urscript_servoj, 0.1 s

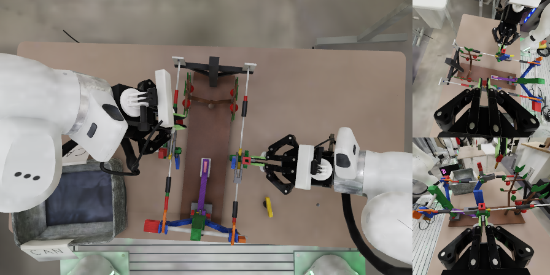R joints 74 -33 -50 -149 55 147 -104, 415 -109 206, 9 86 -50, 100 -9 3, 10. L joints -10 -2 -11 -106 -39 110 78, 498 61 307, -7 -60 -79, -99 -4 12, 15. Camera 455 -8 852, 2 2 -100, -1 -100 -2
servoj([1.2836, -0.5737, -0.8653, -2.5985, 0.9590, 2.5611, -1.8101]) # right
rq_move(226) # right
servoj([-0.1735, -0.0433, -0.1910, -1.8498, -0.6766, 1.9249, 1.3617]) # left
rq_move(211) # left

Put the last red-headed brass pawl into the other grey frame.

rq_move(255) # right
servoj([-0.1962, -0.0774, -0.2005, -1.9160, -0.7995, 1.9759, 1.4515]) # left
rq_move(255) # left
